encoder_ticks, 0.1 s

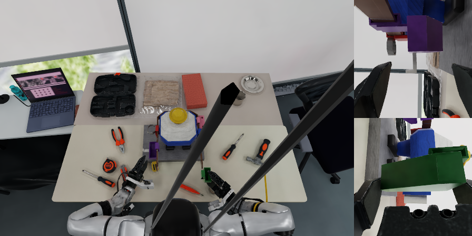R joints -66 -101 131 -35 -32 8 -61, 201 -134 122, 73 68 -7, 9 1 100, 77. L joints -17 81 -65 -30 25 24 43, 277 138 109, 89 -45 0, 0 0 -100, 60. Camera -2 0 981, 49 -1 -87, -1 -100 0
1302,903,3537,1655,1686,2136,1352,77,1850,2974,1309,1702,2338,2321,2542,60

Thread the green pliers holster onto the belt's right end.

1276,917,3518,1681,1717,2107,1372,36,1850,2974,1309,1702,2338,2321,2542,61
